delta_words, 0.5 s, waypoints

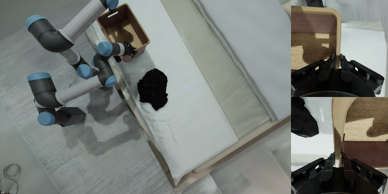R -83 919 417, 53 78 32, -51 -1 86, 16. L -268 922 731, -18 98 -12, -51 1 86, 14. Camera 1587, -1 100 8, 100 1 0

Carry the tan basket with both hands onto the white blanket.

R right 1 down 11 near 2 tipaway 0 close 16 L left 2 down 4 tipaway 0 close 14
